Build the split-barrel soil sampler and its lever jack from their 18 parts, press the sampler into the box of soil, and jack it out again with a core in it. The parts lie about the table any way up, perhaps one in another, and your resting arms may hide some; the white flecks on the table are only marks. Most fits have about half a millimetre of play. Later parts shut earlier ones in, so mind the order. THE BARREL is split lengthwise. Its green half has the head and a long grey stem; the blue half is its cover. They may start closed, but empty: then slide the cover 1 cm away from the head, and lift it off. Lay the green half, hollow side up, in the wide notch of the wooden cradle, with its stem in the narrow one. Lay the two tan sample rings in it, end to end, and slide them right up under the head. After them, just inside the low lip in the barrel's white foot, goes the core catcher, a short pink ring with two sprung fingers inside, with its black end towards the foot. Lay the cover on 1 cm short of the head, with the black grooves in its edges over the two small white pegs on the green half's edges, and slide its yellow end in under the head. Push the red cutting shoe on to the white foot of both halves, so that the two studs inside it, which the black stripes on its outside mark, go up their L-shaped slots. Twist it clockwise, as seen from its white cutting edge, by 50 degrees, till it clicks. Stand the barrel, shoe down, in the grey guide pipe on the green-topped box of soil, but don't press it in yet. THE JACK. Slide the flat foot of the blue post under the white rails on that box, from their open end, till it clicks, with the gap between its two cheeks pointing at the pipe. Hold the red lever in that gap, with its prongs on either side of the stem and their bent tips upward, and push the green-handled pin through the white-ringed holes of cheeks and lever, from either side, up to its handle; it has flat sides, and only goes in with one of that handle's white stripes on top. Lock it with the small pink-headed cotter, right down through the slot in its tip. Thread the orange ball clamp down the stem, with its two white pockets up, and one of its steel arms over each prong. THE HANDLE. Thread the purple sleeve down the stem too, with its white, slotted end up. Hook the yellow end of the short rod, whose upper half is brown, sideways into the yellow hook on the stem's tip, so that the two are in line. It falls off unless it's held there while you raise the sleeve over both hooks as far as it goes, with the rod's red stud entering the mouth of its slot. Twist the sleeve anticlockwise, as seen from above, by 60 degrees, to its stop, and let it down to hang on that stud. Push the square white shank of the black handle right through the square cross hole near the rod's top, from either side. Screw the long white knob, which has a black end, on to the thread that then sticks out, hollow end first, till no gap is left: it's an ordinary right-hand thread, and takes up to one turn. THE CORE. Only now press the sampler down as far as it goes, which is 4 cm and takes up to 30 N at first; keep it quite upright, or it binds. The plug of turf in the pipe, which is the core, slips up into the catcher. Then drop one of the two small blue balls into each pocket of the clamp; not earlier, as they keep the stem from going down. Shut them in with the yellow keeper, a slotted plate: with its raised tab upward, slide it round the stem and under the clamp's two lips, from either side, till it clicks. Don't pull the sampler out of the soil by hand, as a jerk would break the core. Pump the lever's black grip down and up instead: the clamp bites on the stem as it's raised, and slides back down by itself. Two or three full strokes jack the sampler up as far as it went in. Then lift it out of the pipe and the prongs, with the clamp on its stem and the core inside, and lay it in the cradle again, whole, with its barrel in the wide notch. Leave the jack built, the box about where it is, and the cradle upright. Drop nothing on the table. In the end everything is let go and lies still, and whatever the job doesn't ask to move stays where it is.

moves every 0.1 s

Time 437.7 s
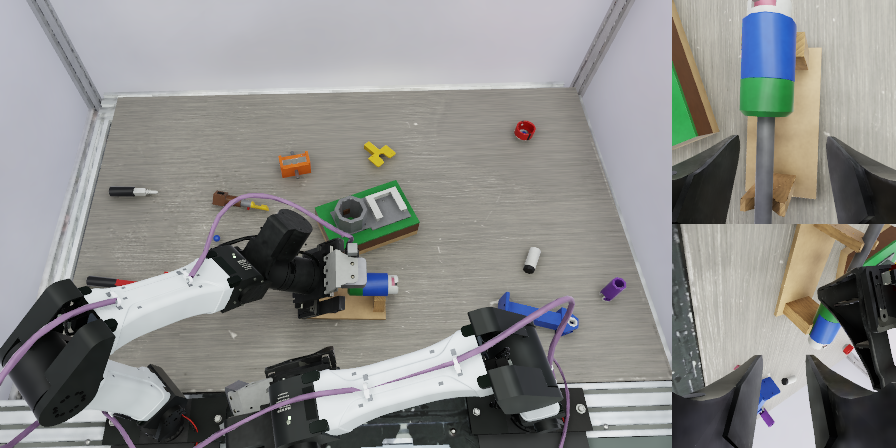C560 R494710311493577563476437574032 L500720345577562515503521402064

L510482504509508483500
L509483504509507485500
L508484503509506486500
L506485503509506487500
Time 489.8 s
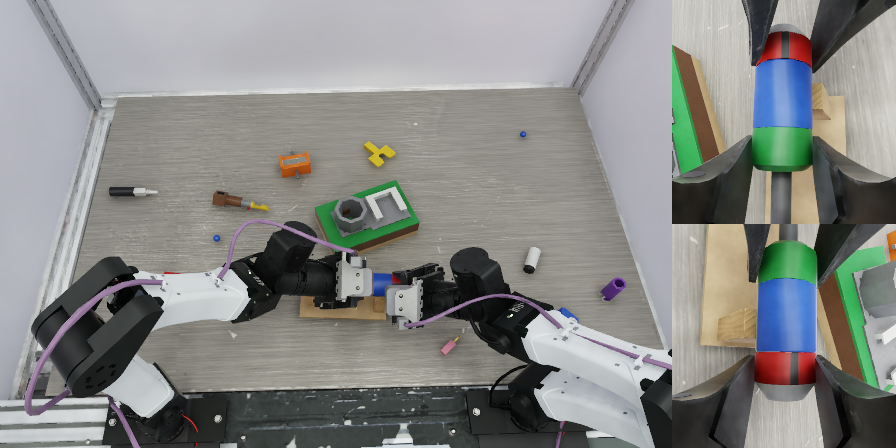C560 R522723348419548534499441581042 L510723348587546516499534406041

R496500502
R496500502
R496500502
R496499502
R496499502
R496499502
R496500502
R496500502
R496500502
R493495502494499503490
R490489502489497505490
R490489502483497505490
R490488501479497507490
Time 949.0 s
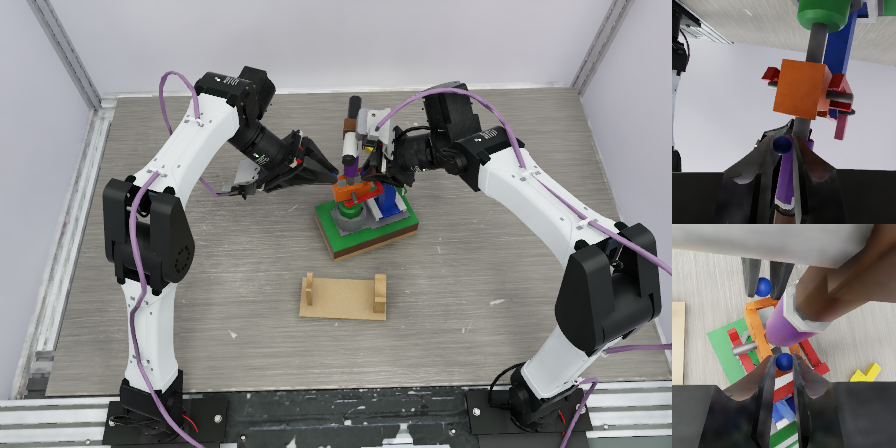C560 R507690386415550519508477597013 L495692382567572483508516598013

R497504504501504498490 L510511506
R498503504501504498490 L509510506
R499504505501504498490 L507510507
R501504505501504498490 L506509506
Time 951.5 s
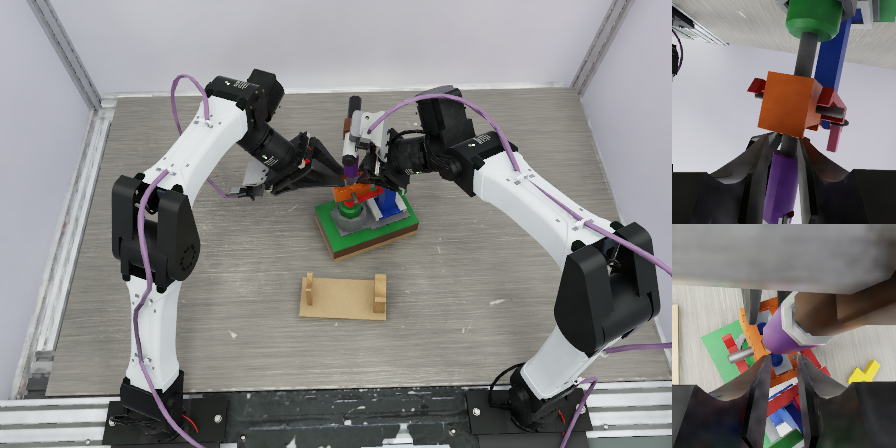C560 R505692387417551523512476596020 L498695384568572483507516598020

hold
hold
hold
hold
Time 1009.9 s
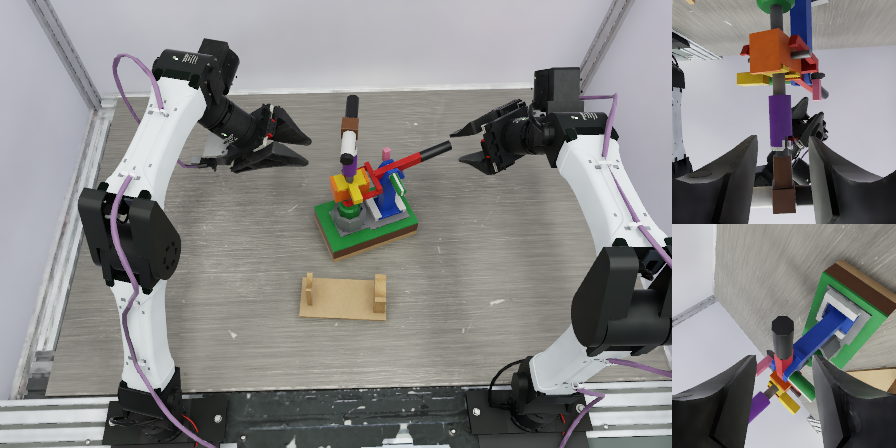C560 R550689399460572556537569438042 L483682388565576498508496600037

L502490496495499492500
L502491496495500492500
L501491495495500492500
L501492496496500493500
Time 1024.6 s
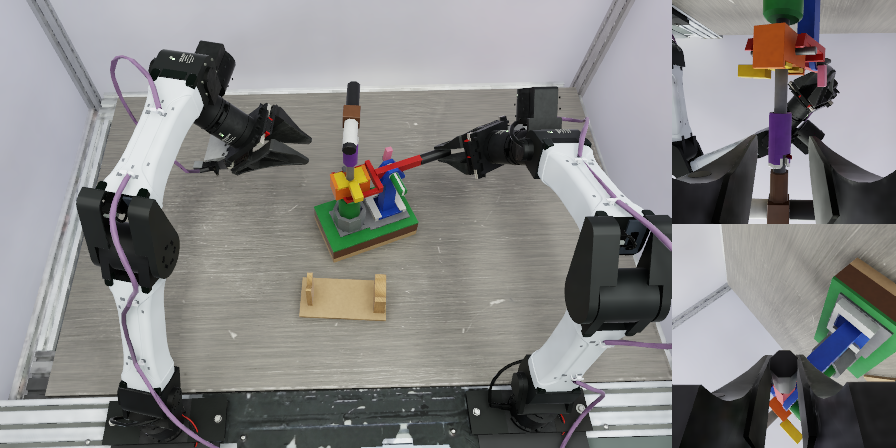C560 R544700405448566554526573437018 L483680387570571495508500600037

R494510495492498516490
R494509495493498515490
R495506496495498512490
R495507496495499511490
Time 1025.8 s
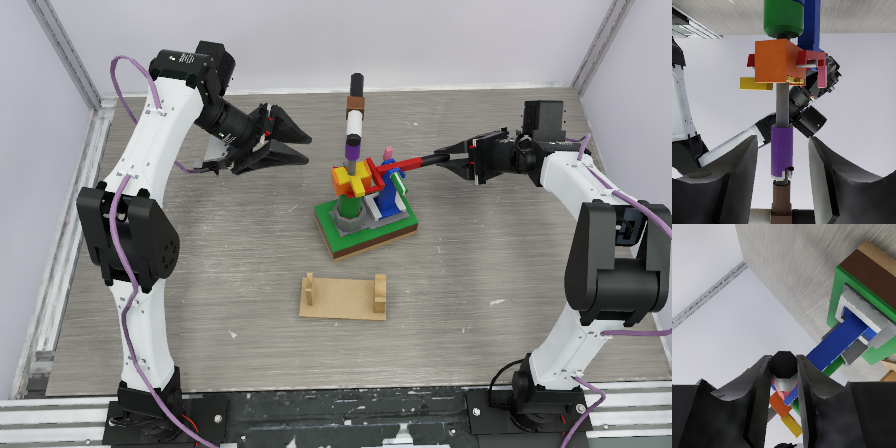C560 R544704405435557550514574434019 L483680387570571495508500600037

R498510497492502504490
R498510497492502504490
R498510497492502504490
R498510497492502504490
R498510497492502504490
R498510497492502504490
R498510497492502504490
R498510497492502504490
R500504501495503499490
R502498504497504493490
R504494505499505488490
R505489505501505483490
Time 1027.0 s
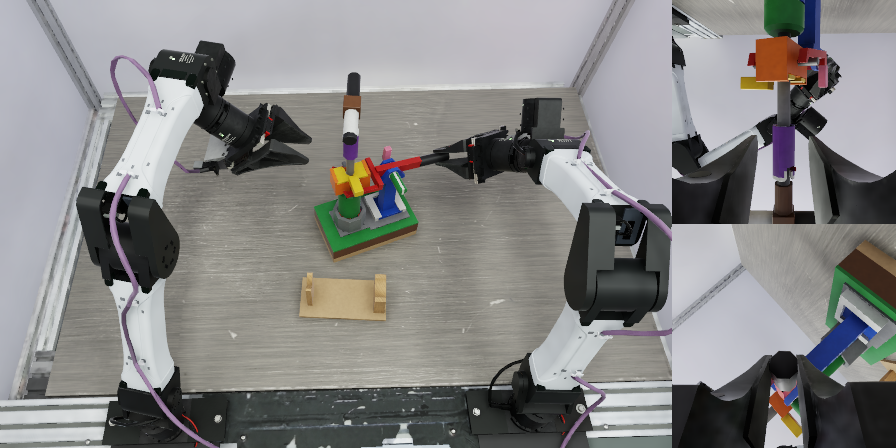C560 R544703405437560550516572433019 L483680387570571495508500600037

R507485504504505480490
R507481504506505478490
R506481502506504478490
R505481501506503479490
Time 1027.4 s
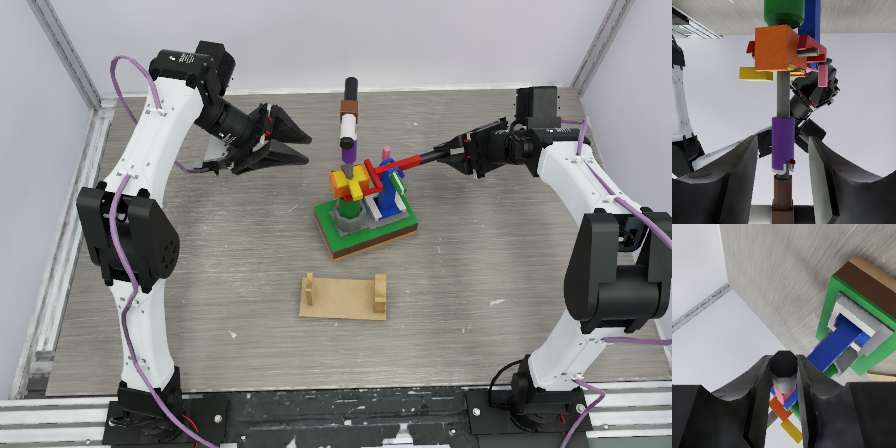C560 R544701405448568553525571434018 L483680387570571495508500600037

R502482499506501483490
R500483497506499485490
R499486497506498489490
R499488498505498491490
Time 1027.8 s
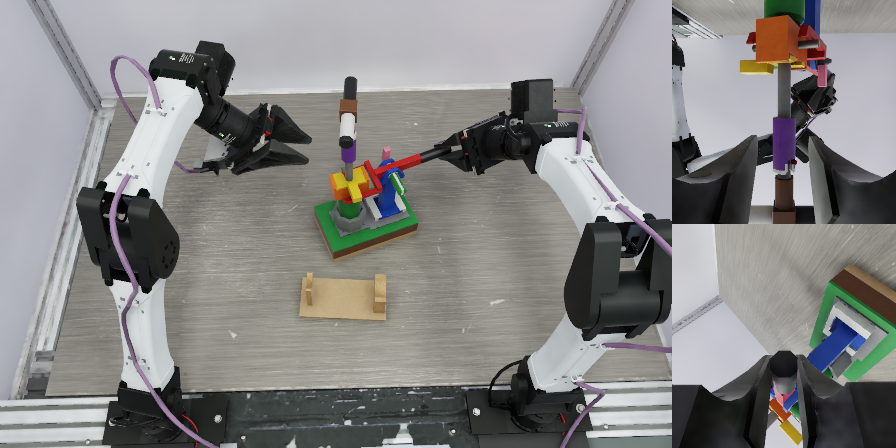C560 R544698405455570555531570436018 L483680387570571495508500600037

R500490498504498493490
R499491498503498494490
R499491498503498494490
R499491498503498494490
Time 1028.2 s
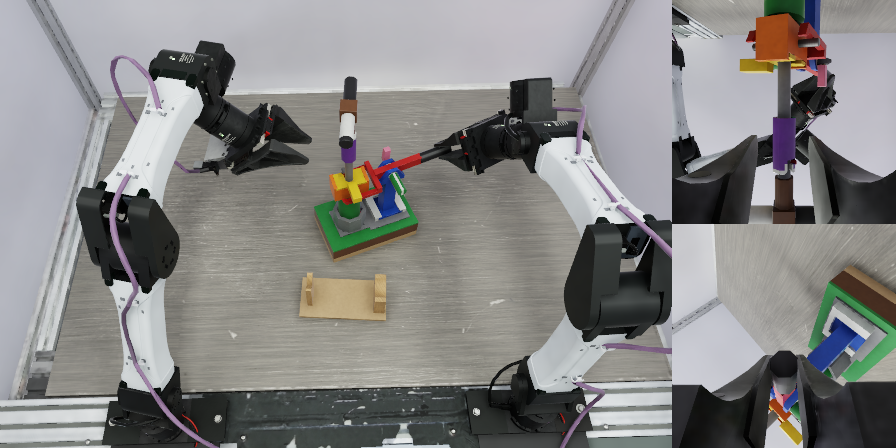C560 R544698405456571555532570436018 L483680387570571495508500600037

R500492498503498495490
R500494498502498497490
R500496499
R500497499
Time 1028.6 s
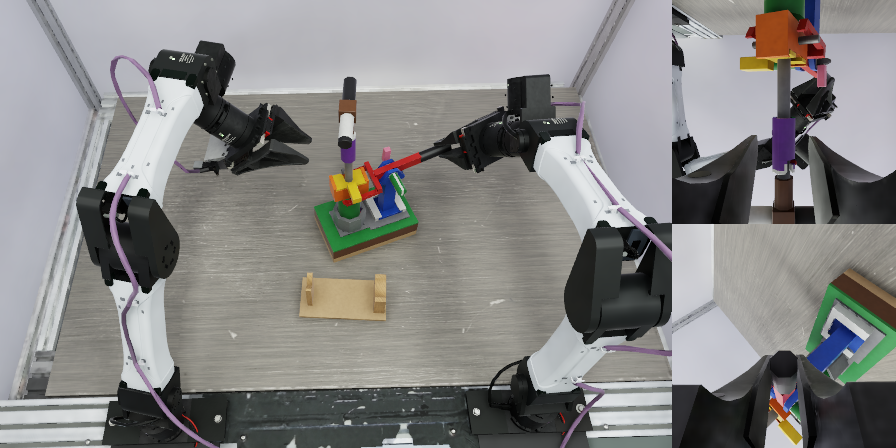C560 R544696404459572557536570438018 L483680387570571495508500600037

R500498499
hold
hold
hold
hold
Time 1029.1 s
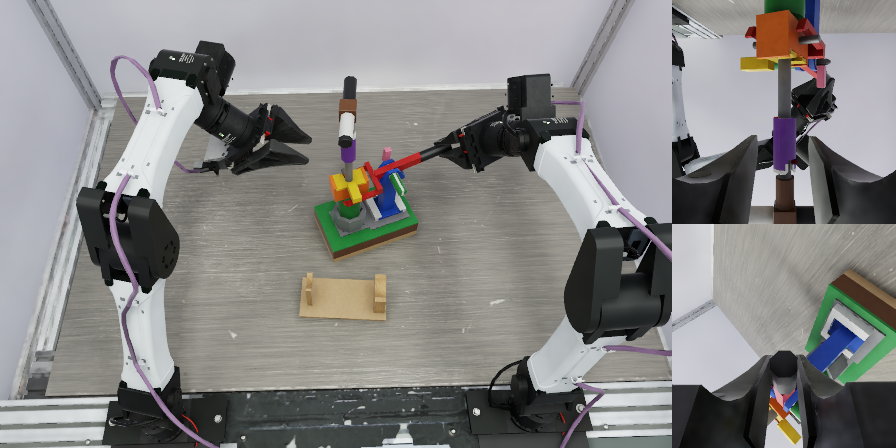C560 R544696404459572557536570438018 L483680387570571495508500600037

R500499499500499501522
R500499499500499501522
R500499500500500501519
R499497503
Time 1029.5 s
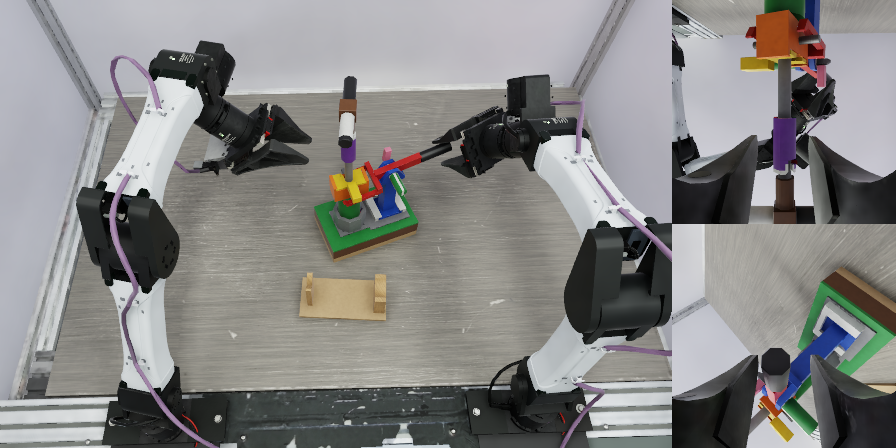C560 R544697403459573555539568438039 L483680387570571495508500600037

R499496504502502502500
R499495504502502502500
R499496504502502502500
R499496504502501502500
R499497503
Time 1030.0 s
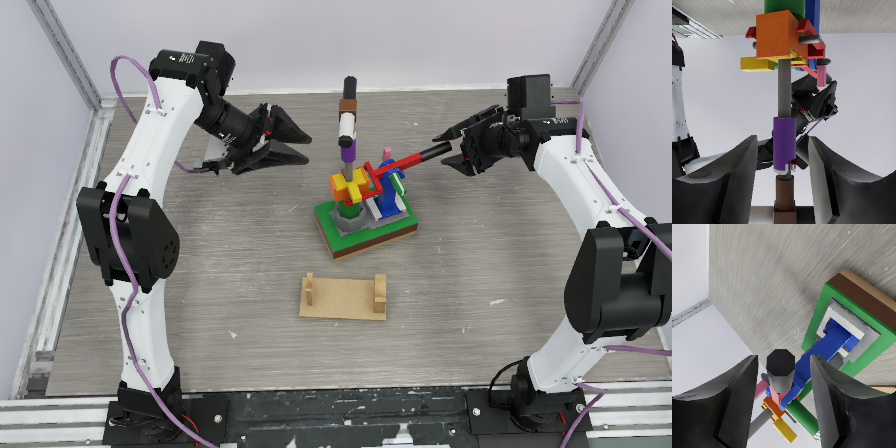C560 R544696404459572556538569439039 L483680387570571495508500600037

R499498501
hold
hold
R500501498
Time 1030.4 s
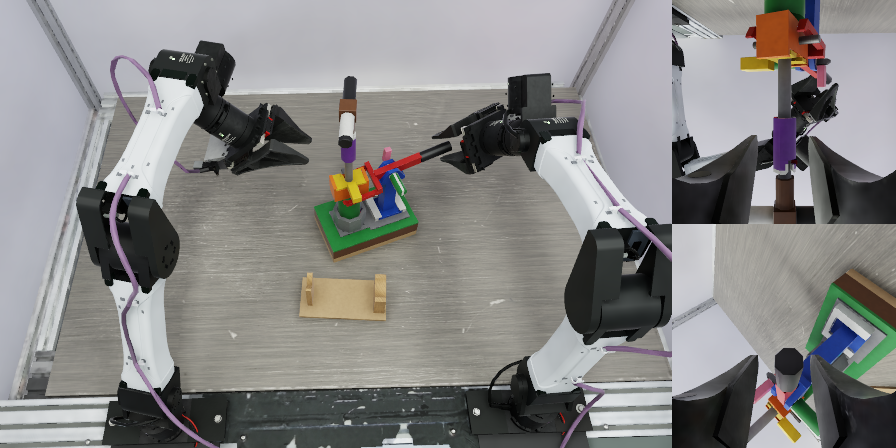C560 R544695404459571557537570439039 L483680387570571495508500600037

R500502498
R500503498
R500503499
R500503499
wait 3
R503497500500501500500 L506505500
R505492501501501500500 L512510499499499499500
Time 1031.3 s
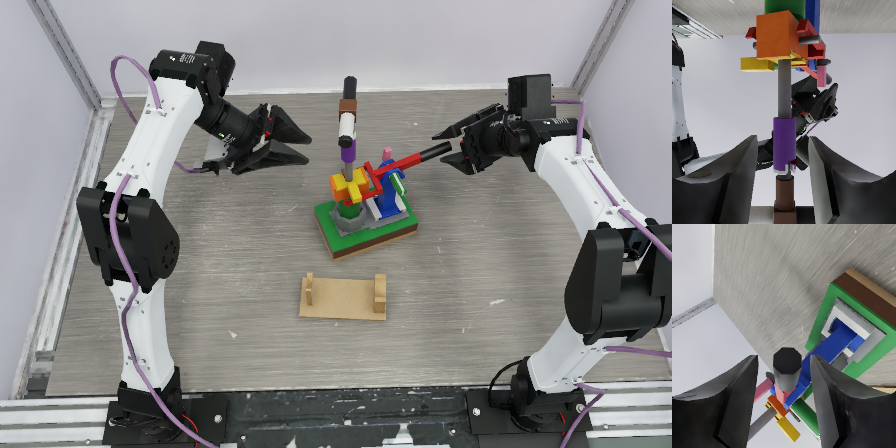C560 R544696404458571557537570439039 L483680387570571494508500600037

R506489500 L522517498
R507487499 L531520499499498499500
R509484497 L530514501
R510483497 L524508504502498499500
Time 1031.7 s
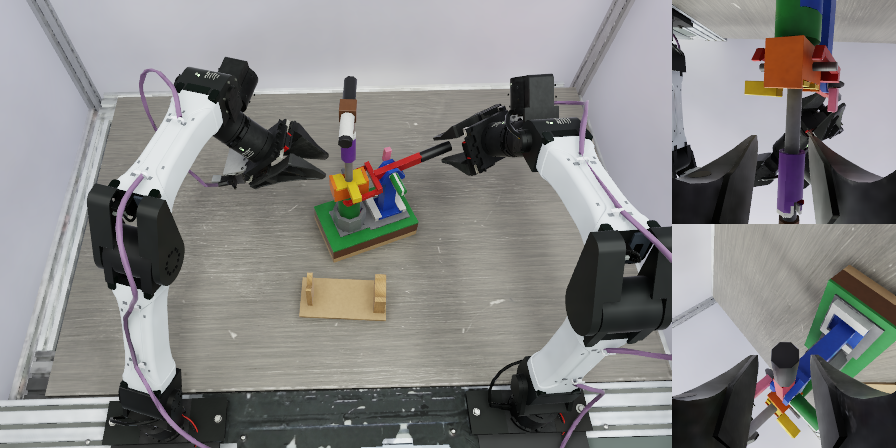C560 R545695403458571557536570438039 L491687384570571491509504600037

R511481497 L512501507503497499500
R511481497 L505498507503497499500
R511482497 L500498506502498500500
R510483496 L500498505
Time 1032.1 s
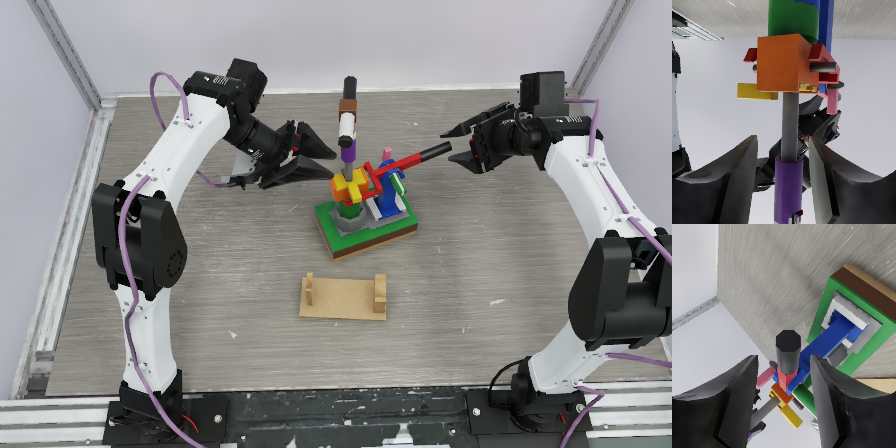C560 R547692402459571557535570438039 L494688385571570492508503600037

R510487494500499500500 L500498504
R510491492499499500500 L500498504
R515497486494501502500 L500498504
R520503482490503503500 L500498504
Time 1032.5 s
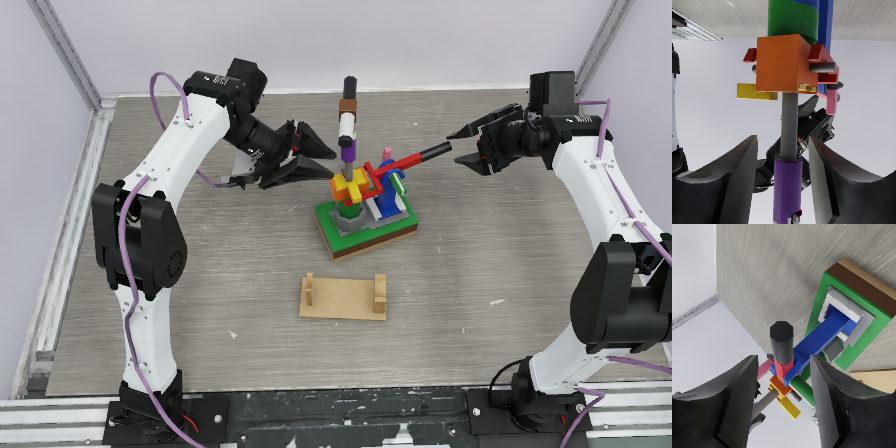C560 R550691400458572555534569436039 L494688385571570493508503600037

R523510477485505505500 L500498503
R523515474482506506500 L500499502
R520520471479506507500
R517523469477507508500
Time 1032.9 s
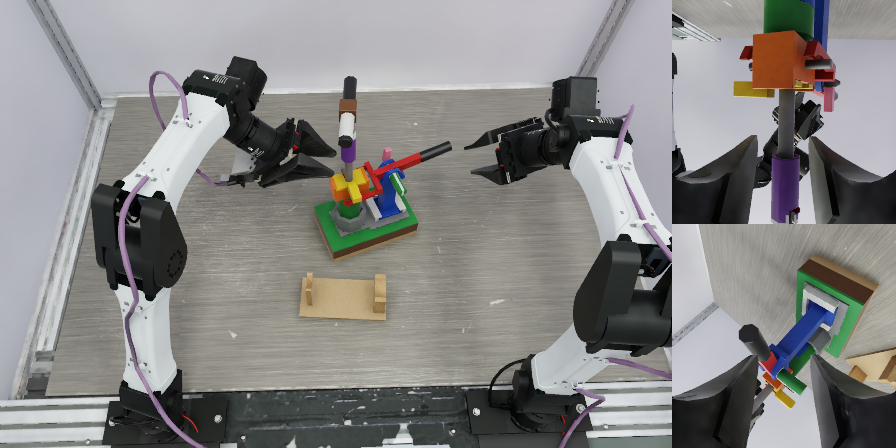C560 R557694395458577548526561425039 L494687386570571494507502600037

R515525467475508510500
R513525469475509510500
R509521475479507509500
R506519478481507508500
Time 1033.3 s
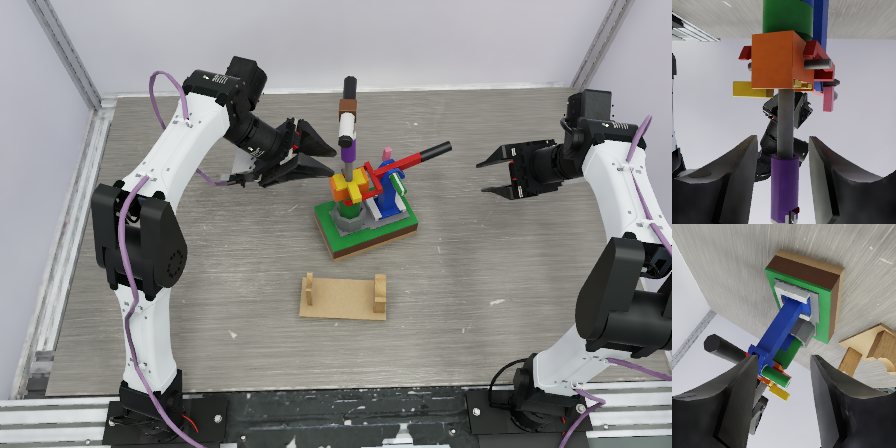C560 R562698388457582538517549415039 L494687386571571494507502600037

R504518480482506508500
R505518481483506507500
R504516485485505506500
R504515486486505506500
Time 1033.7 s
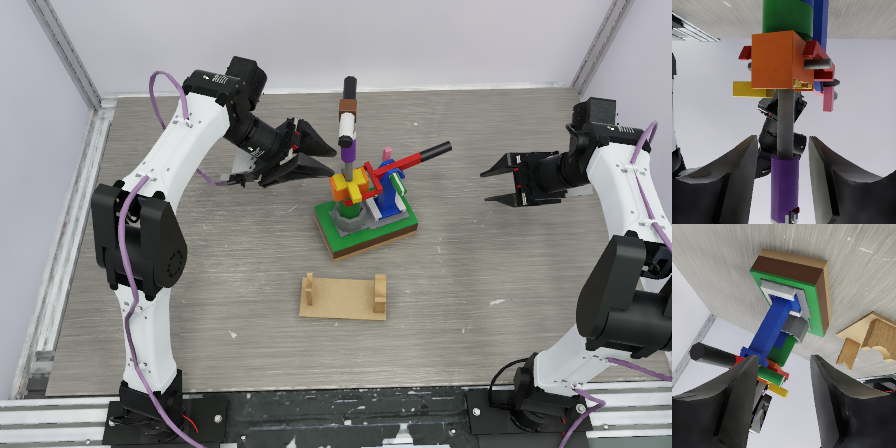C560 R563700384456583533512542410039 L494687386571571494507502600037

R503514487486504506500
R504514486486505506500
R503514487487504505500
R502513487487504505500
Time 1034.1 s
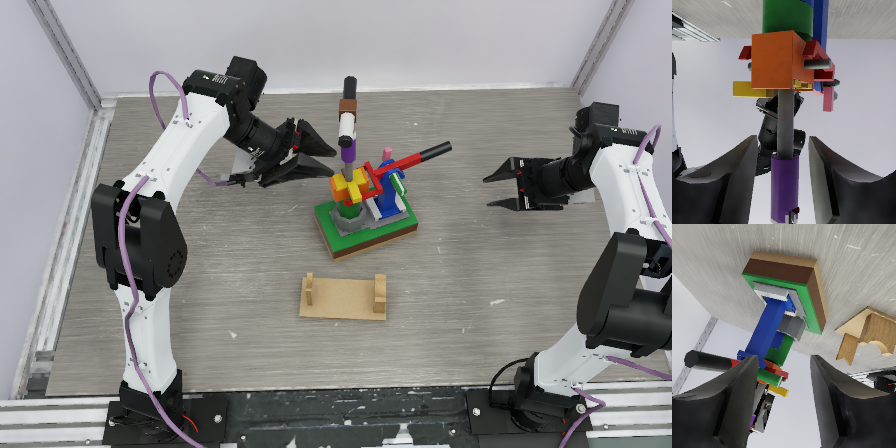C560 R564701383455584530509538408039 L494687386571571494507502600037

R502512487487504505500
R502511489489504505500
R502511491490503504500
R500510492491502504500
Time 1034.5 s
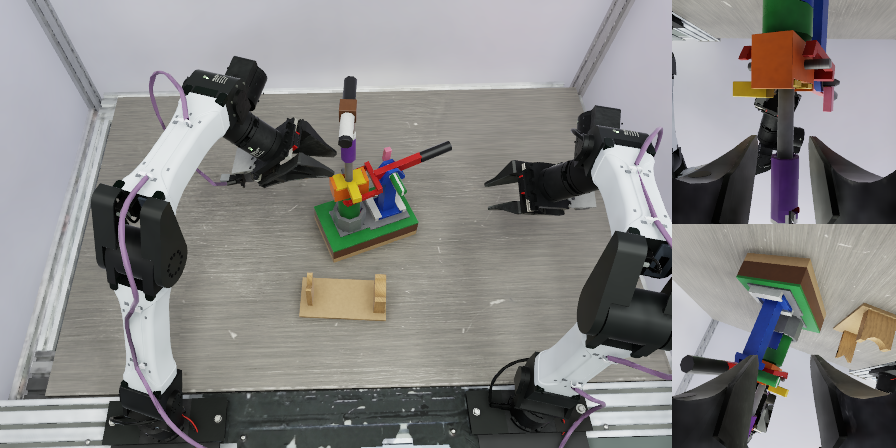C560 R565702381454584528506534406039 L494687386571571494507502600037

R500508493492502504500
R500508494492502504500
R500508494492502503500
R500508494493501503500
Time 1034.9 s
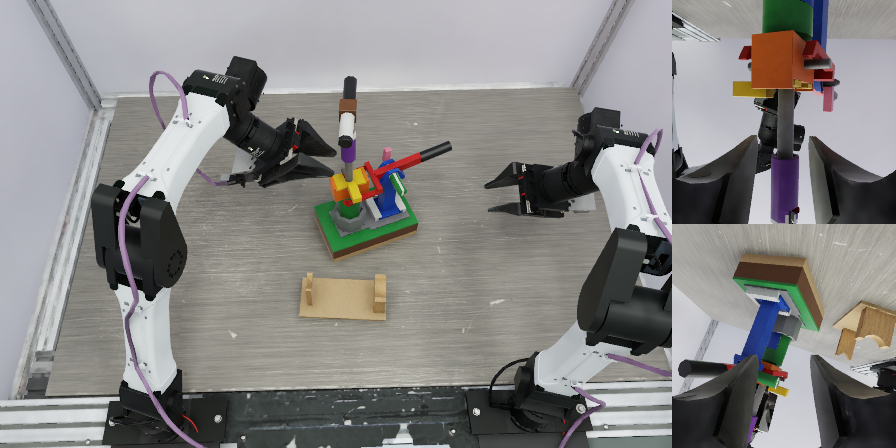C560 R565704380453585525505530405039 L494687386571571494507502600037

R500505496495501502500
R500501497
hold
hold
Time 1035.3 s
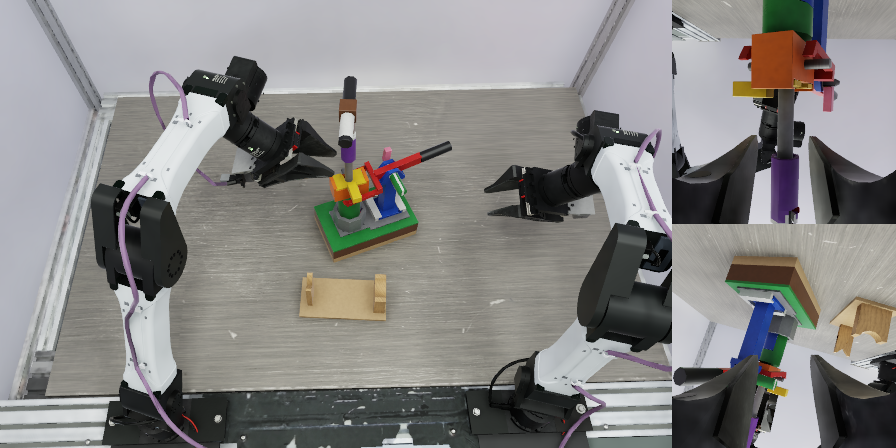C560 R565704379452585522504527404039 L494687386571571494507502600037

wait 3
L504504501
L509508501
L513511501
L515514500
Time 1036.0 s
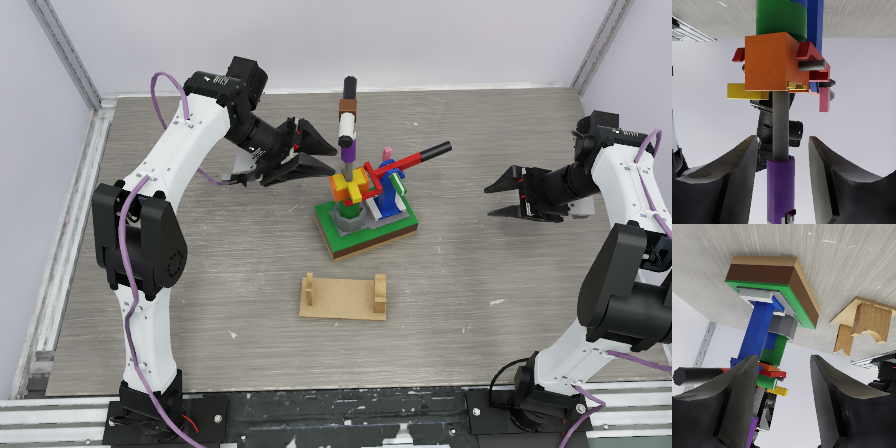C560 R565704379452585522504527404039 L494688387571570495507500600037

L515513500499499500500
L514512499
L512511500
L511509500
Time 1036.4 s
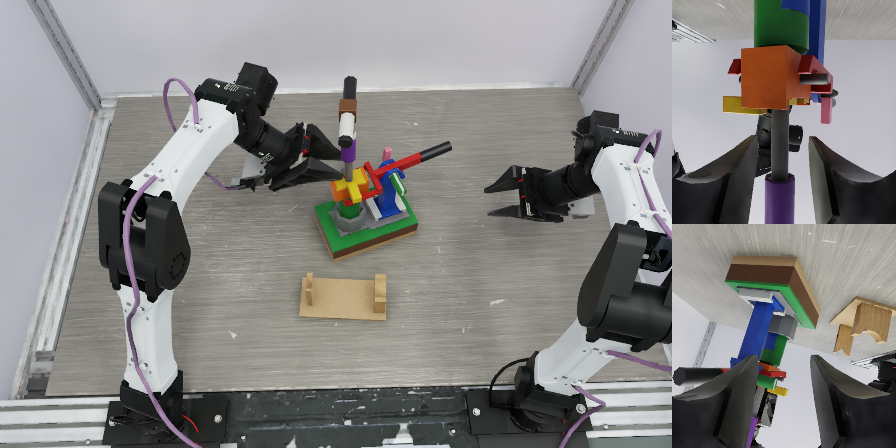C560 R565704379452585522504527404039 L498691387571570495506501600037

L511508500
L511508499
L511508498
L508508498
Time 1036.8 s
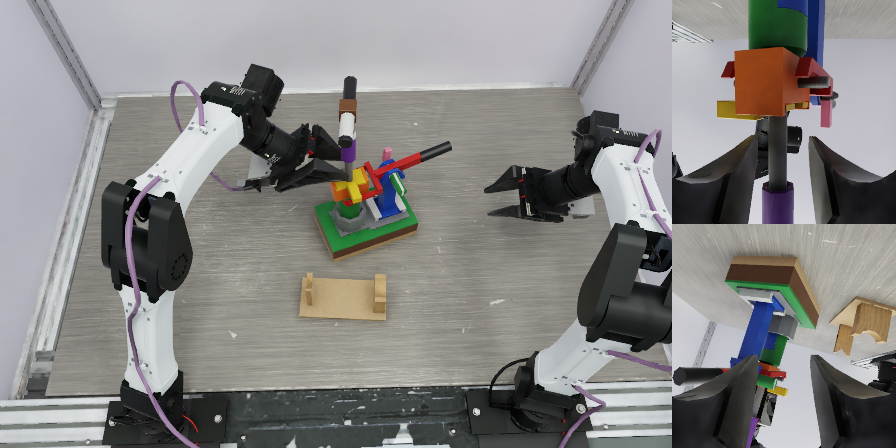C560 R565704379452585522504527404039 L500691387572570495506500600037

L506508498
L504506499
L503505499
L503505499
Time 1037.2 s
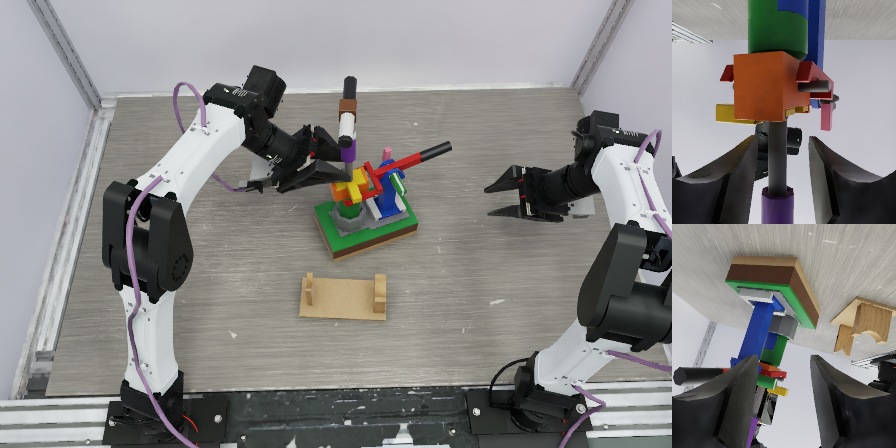C560 R565704379452585522504527404039 L501692387571570496506500600037

L503505498
L503505498
L502504498
L501502499
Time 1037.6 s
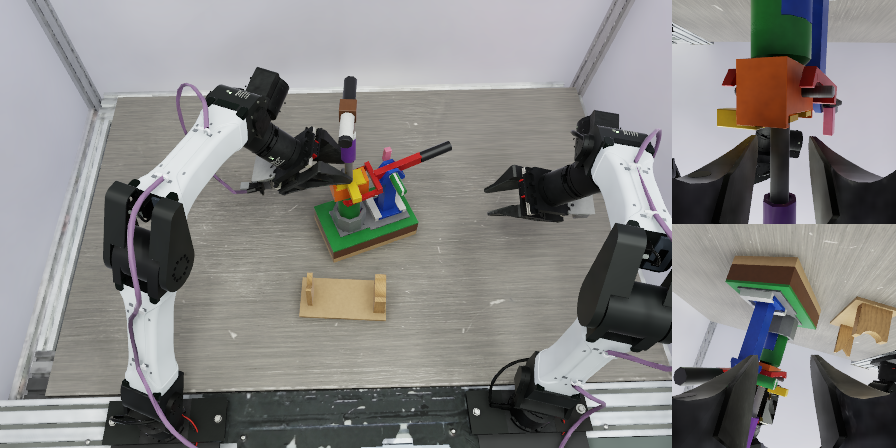C560 R565704379452585522504527404039 L501693386571570495506501600037

hold
hold
hold
L500501501500500500470
L500501501500500500470
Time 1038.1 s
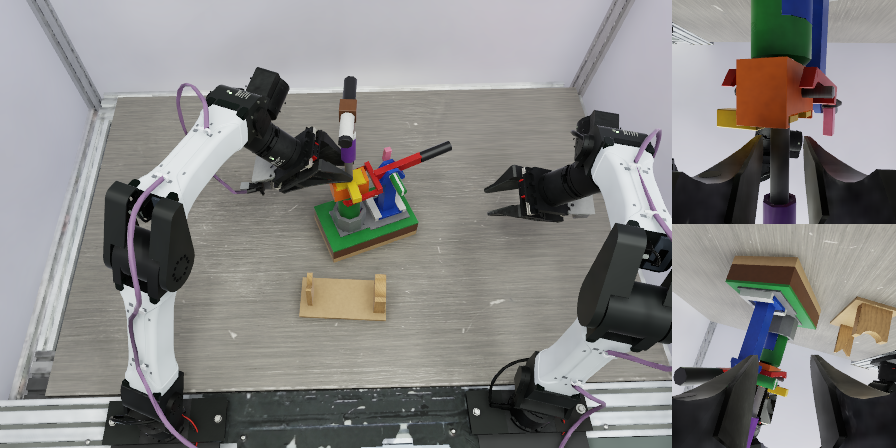C560 R565704379452585522504527404039 L501693386571570495506501600021

L500501501500500500479
L500501501500500500494
L500501501500500500494
L500501501500500500494
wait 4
L500495502501500500490
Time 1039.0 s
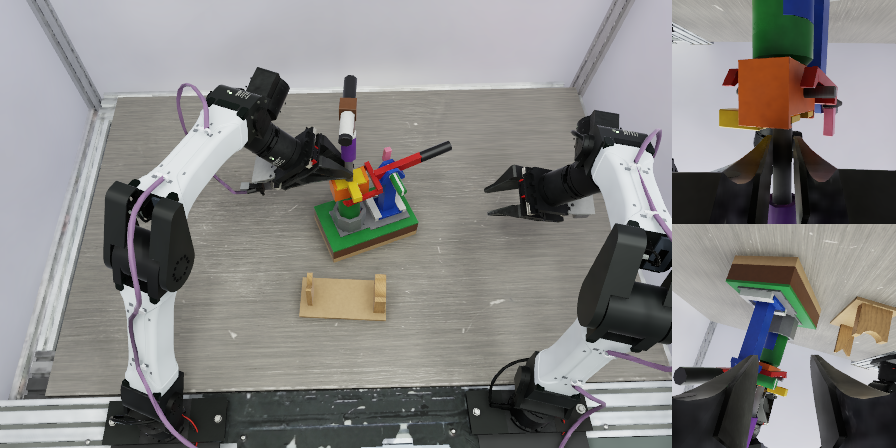C560 R565704379452585522504527404039 L501693386571570495506501600014

L501489503503500499490
L501486503
L501482503503500500490
L501479502503500500490
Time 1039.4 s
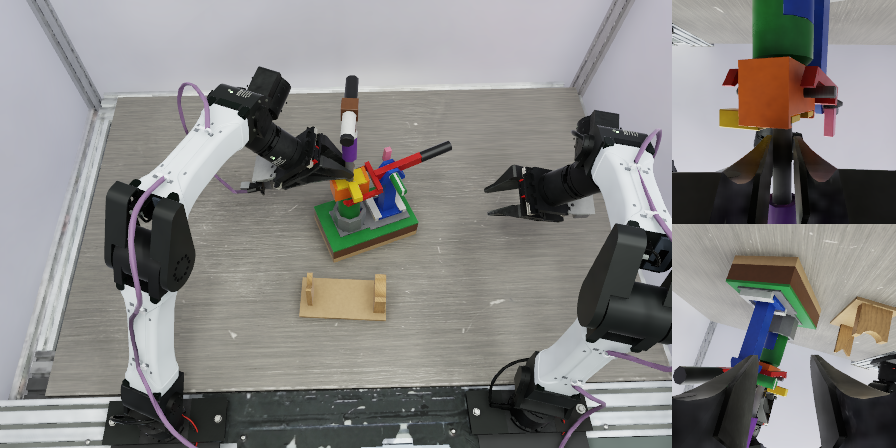C560 R565704379452585522504527404039 L502693386570572495506501600014

L501475501503500499490
L501469500503500498490
L501464500504500497490
L501460500504500496490
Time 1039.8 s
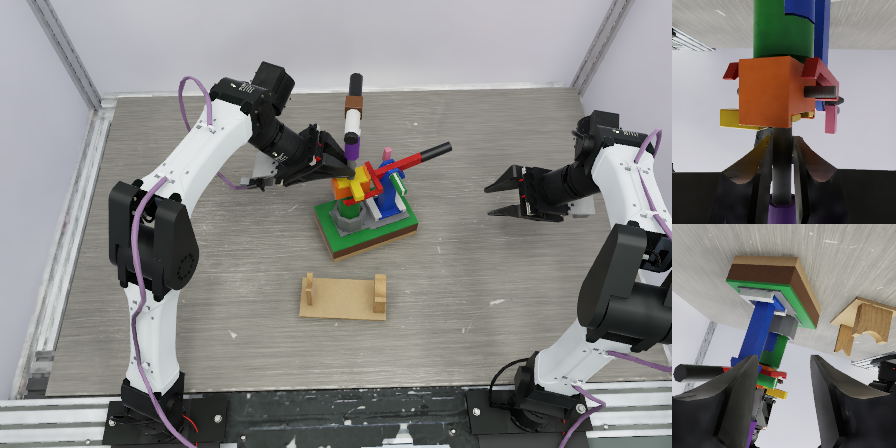C560 R565704379452585522504527404039 L502691386567574495506502600014

L501458499504500496490
L501458499504500495490
L501459499504501495490
L501465498503501495490
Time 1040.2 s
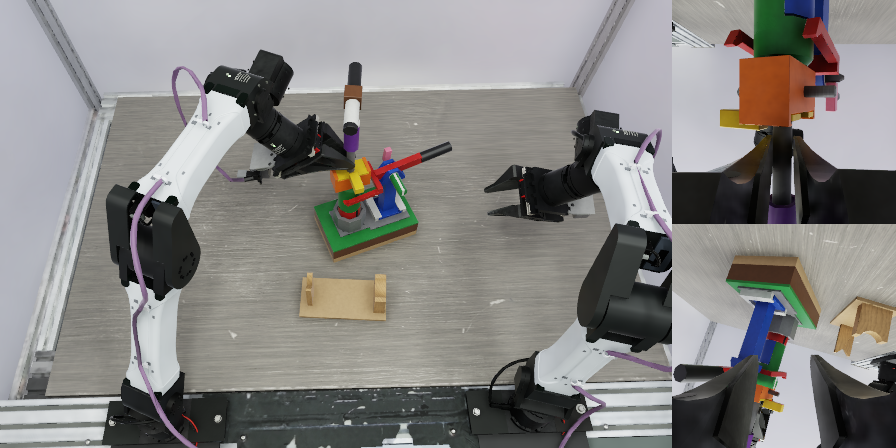C560 R565704379452585522504527404039 L502685386567574495506501600014

L501469497502501496490
L501474496502501495490
L502476496502501495490
L503477496502501494490
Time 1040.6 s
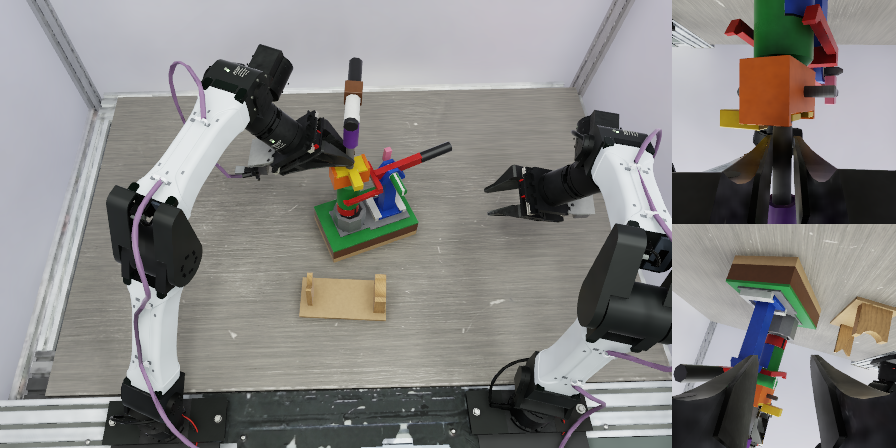C560 R565704379452585522504527404039 L501684386566575496505501600014

L503478496502501494490
L503478497502501494490
L503477497502501494490
L503478497502501494490
L503480497502501494490
L503485497501501495490
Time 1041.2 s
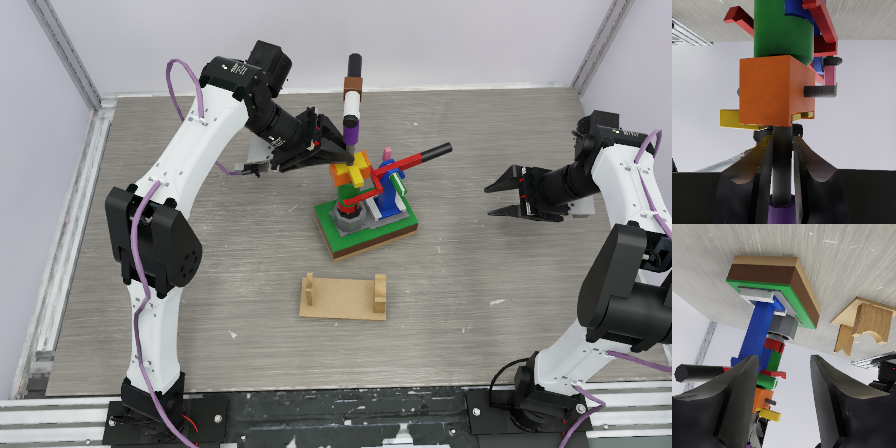C560 R565704379452585522504527404039 L502681386566575497505500600014

L503488497501501495490
L502488497501501496490
L502489497501501496490
L501491498502501497490
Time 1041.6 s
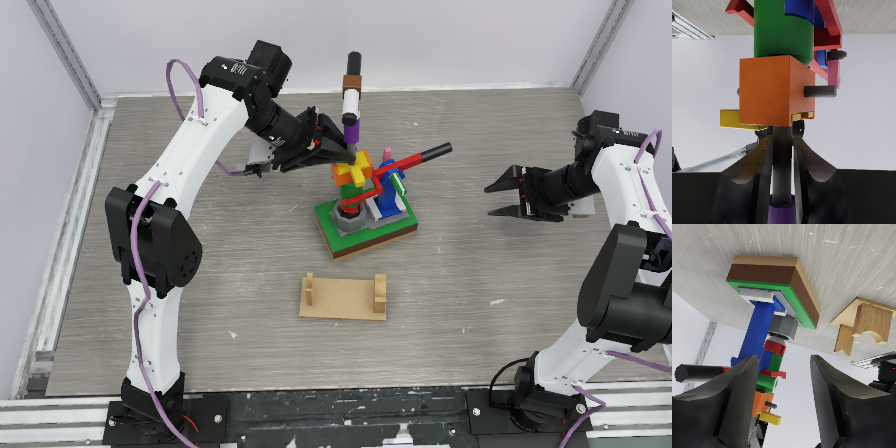C560 R565704379452585522504527404039 L502680386568573495506501600014

L500492499
L500494500
L499495500
L499495500
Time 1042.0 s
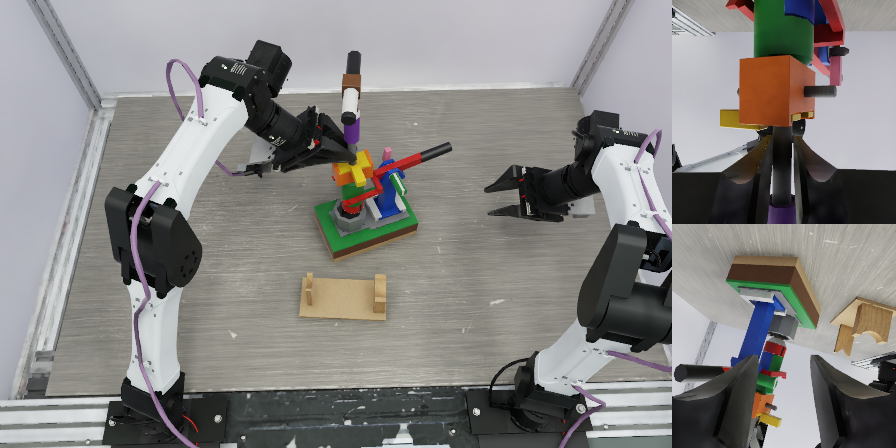C560 R565704379452585522504527404039 L502680386569572495506501600014

L499495500
L499497501
hold
L500503502
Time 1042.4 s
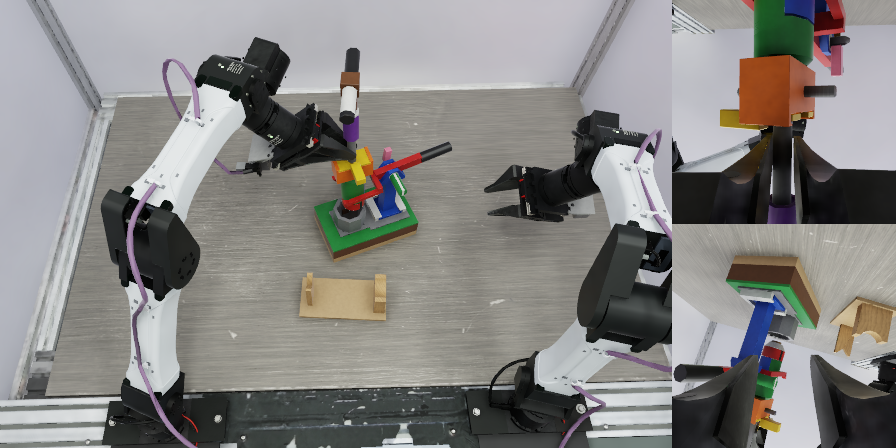C560 R565704379452585522504527404039 L502678385570572497506499600014

L500503502
L500503502
L500503501
L500503501
L500503501
L500503501
L500503501
L496503501
L493502501
L490501500
L488500498499499501490
L486500493
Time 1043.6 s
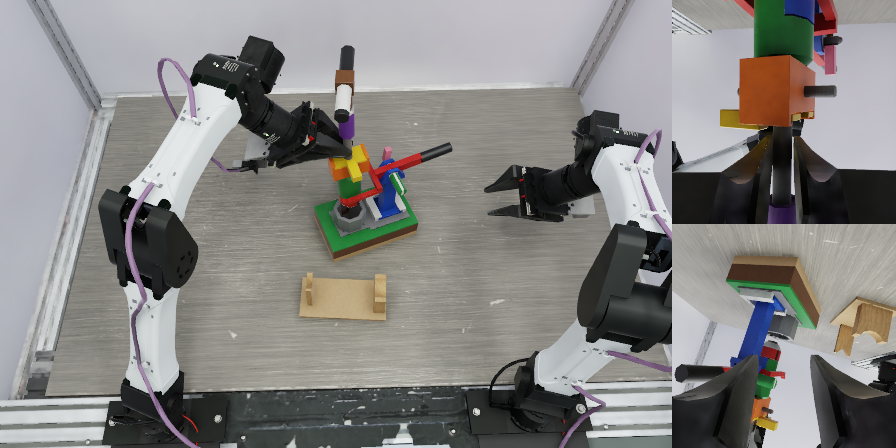C560 R565704379452585522504527404039 L501678386570571498506498600014

L482499490
L477498488
L475495487
L474495486
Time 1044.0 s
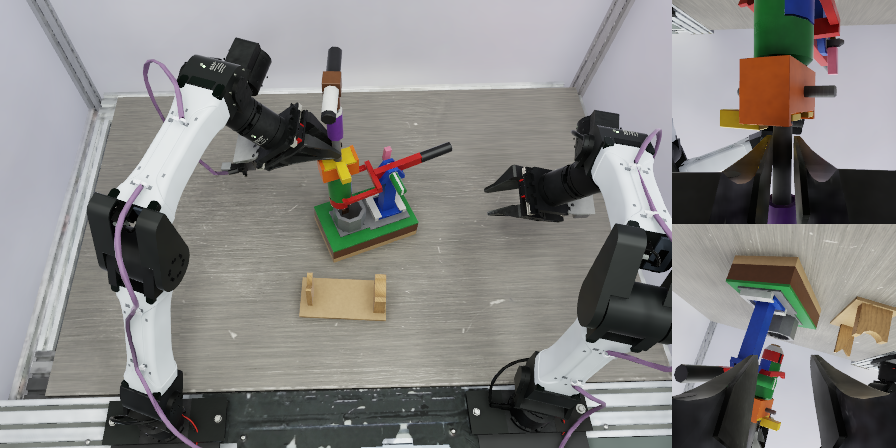C560 R565704379452585522504527404039 L495677385570571498505498600014

L474497486
L474499486
L474500485497501501490
L479500482497501501490
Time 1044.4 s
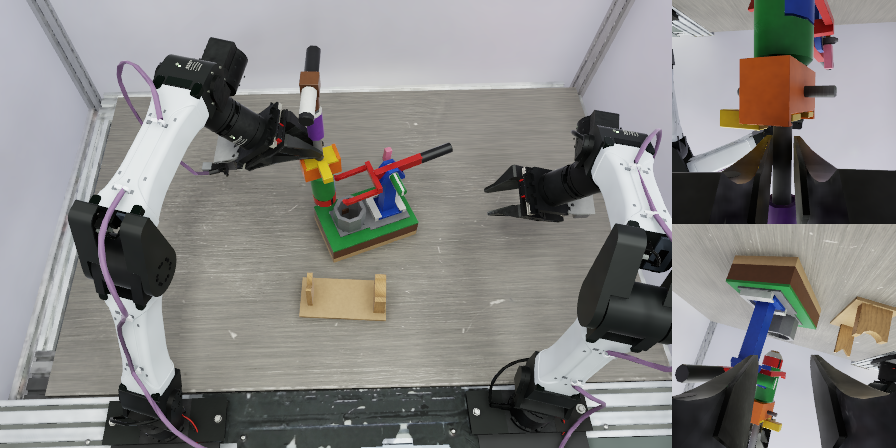C560 R565704379452585522504527404039 L489675384570571501504495600014

L484500478495502501490
L488497470498505501490
L489493465501508501490
L490493461506513501490
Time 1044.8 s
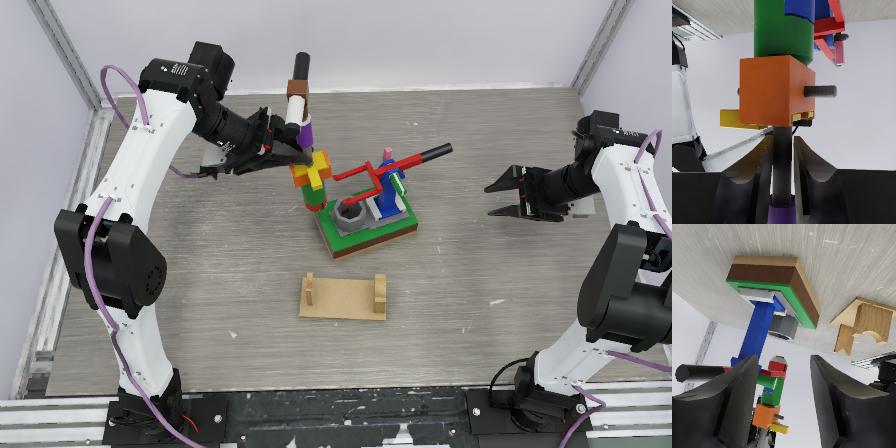C560 R565704379452585522504527404039 L485673380570572501507492599014

L492492459509517501490
L494495461512520501490
L495498464512521501490
L496502465512521501490
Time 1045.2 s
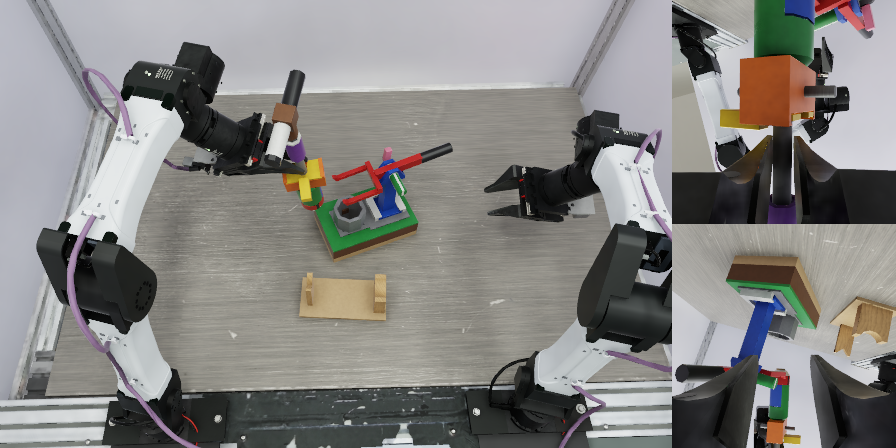C560 R565704379452585522504527404039 L483668371570572502523474594014

L497503465513522501490
L498503465513522501490
L498502466514522501490
L498502467514522501490
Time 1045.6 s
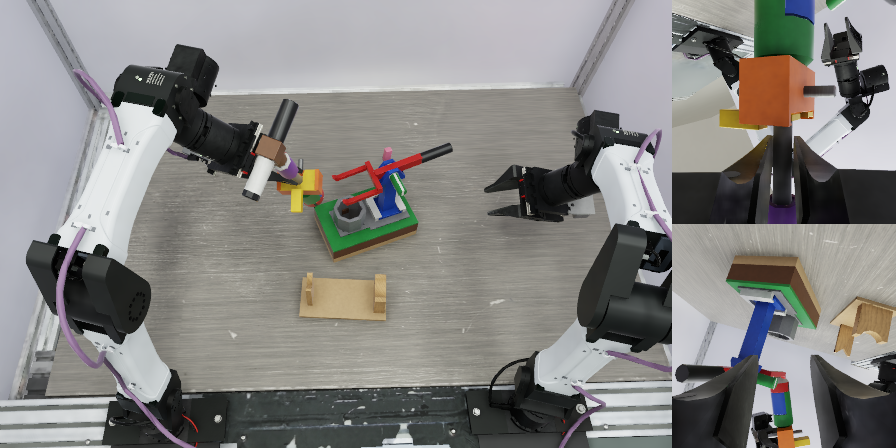C560 R565704379452585522504527404039 L481666365570571504539457581014

L498504467513523501490
L498505467513523502490
L497506468513523502490
L497507468513523502490
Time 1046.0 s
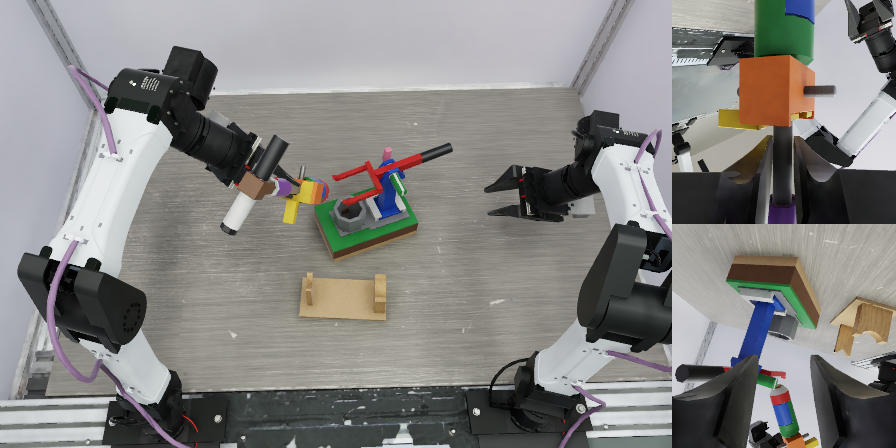C560 R565704379452585522504527404039 L481664360570571504552445565014

L496507469513522502490
L496509471513522502490
L497511473513522502490
L497513475513522503490
